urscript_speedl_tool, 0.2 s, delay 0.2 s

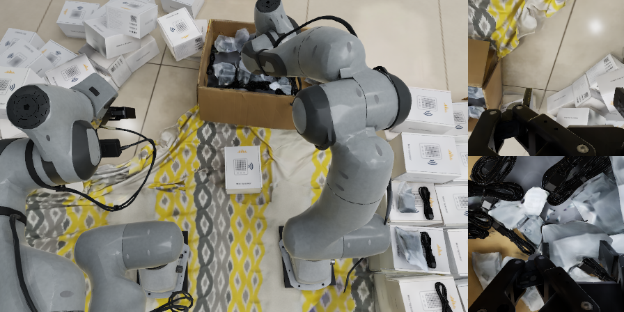R 138 945 720, 14 98 16, -77 1 64, 57. L -336 703 368, -4 90 43, -100 -2 -5, 87. Camera 1080, -1 94 33, 100 1 0

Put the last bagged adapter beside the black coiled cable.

speedl(in_tool([-0.004, -0.007, -0.069, 0.00, 0.00, 0.00]), a=5) # right
rq_move(206) # right
speedl(in_tool([0.000, 0.000, 0.000, 0.00, 0.00, 0.00]), a=5) # left
rq_move(1) # left
